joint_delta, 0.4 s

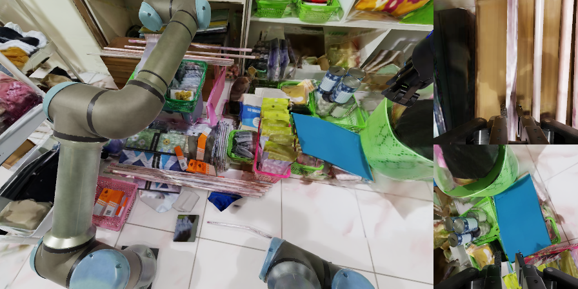R joints 69 -120 100 -101 -95 -81, 391 -338 485, 43 -26 -87, -74 45 -50, 20. L joints 75 -38 28 -100 -88 -96, 913 221 272, 33 -4 -94, -94 11 -33, 13. Camera 77 0 750, 51 6 -86, 7 -100 -3

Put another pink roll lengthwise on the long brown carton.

R500500500500500500501 L500493522482502500515
